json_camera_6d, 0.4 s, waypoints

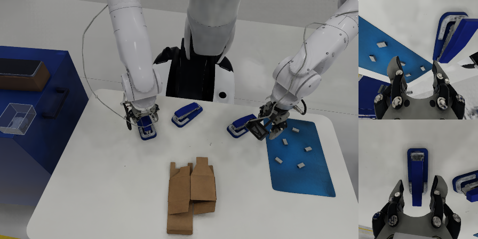R -129 -4 845, -11 39 92, 94 -26 23, 67. L 310 31 806, -2 59 81, -55 -68 48, 67. Camera 729, 3 -59 -81
{"right": {"position": [-0.129, -0.004, 0.845], "rotation": [-0.329, -0.884, 0.332, 0.938, -0.265, 0.225], "gripper": 0.067}, "left": {"position": [0.310, 0.031, 0.806], "rotation": [-0.835, 0.434, -0.339, -0.550, -0.684, 0.479], "gripper": 0.067}}

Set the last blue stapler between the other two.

{"right": {"position": [-0.130, 0.012, 0.868], "rotation": [-0.329, -0.885, 0.330, 0.938, -0.265, 0.225], "gripper": 0.067}, "left": {"position": [0.310, 0.031, 0.806], "rotation": [-0.835, 0.434, -0.338, -0.550, -0.684, 0.479], "gripper": 0.067}}
